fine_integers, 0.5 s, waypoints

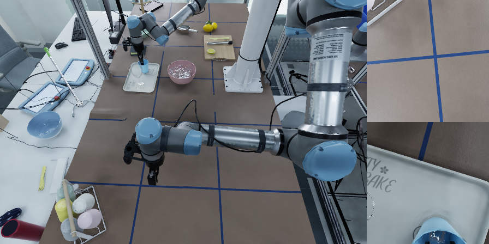R 723 -69 86, 0 0 -100, 25 -97 0, 28. L 494 806 232, 3 1 -100, -8 -100 -1, 88. Camera 366 1113 1017, 3 -58 -82, -100 -4 -1
72251,-6859,8626,-31159,-3983,1,2777,49378,80615,23167,-31283,1269,-451,8760

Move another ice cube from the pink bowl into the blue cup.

72018,-6724,8496,-31159,-3991,8,2800,49380,80611,23170,-31283,1270,-452,8760
